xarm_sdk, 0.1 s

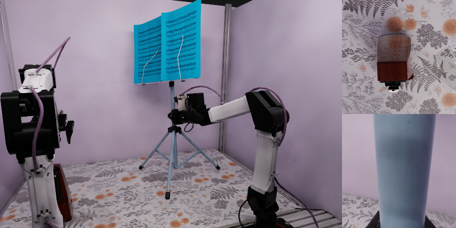R 475 -145 320, 95 29 -14, 29 -96 -4, 18. L 318 338 290, 33 -1 -94, -2 -100 0, 93. Camera -486 170 531, 93 -30 -20, -31 -95 0
right.set_servo_cartesian([474.9, -144.7, 319.7, -164.7, -81.8, 1.6])
right.set_gripper_position(160)
left.set_servo_cartesian([318.1, 337.8, 290.5, 179.8, -19.3, -0.9])
left.set_gripper_position(846)

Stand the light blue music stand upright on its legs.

right.set_servo_cartesian([463.8, -113.9, 338.2, -140.4, -85.3, -4.5])
right.set_gripper_position(0)
left.set_servo_cartesian([318.3, 337.8, 290.2, 179.9, -19.3, -0.9])
left.set_gripper_position(850)
